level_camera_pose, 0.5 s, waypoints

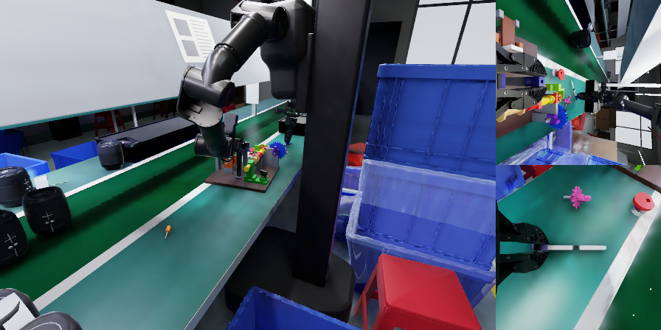R 266 496 1623, -17 92 -36, -22 32 92, 12. L -20 365 1139, 32 27 91, 94 0 -33, 20. Camera 533, 0 38 92, 100 0 0
R567624656483592464478532592012 L495591535532527591594500467020

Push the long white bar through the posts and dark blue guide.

R556603642485593466459526588000 L495591535532526591594500466000
